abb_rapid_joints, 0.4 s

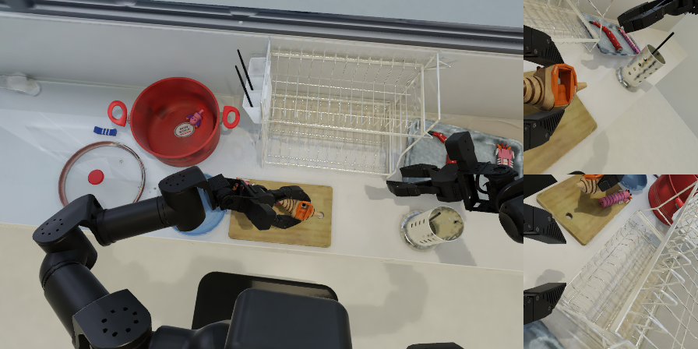R joints -32 -78 21 -114 -69 66 36, 439 -285 170, 22 54 -81, 72 -65 -24, 58. L joints -46 55 -69 -126 6 14 -36, 340 -49 110, 14 -81 -57, -80 26 -55, 62. Camera 147 35 1019, 29 4 -96, 13 -99 0
T_ROB_R: MoveAbsJ [-31.8,-78.0,20.7,-114.3,-69.3,66.5,35.9], vmax, fine, tool0;
T_ROB_R: g_MoveTo 57.6;
T_ROB_L: MoveAbsJ [-45.6,54.7,-68.6,-125.7,6.2,14.3,-35.7], vmax, fine, tool0;
T_ROB_L: g_MoveTo 61.5;

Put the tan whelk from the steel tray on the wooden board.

T_ROB_R: MoveAbsJ [-30.5,-77.1,17.7,-102.8,-75.1,73.4,19.1], vmax, fine, tool0;
T_ROB_R: g_MoveTo 52.7;
T_ROB_L: MoveAbsJ [-39.3,48.8,-61.4,-126.8,25.1,34.5,-33.5], vmax, fine, tool0;
T_ROB_L: g_MoveTo 19.7;
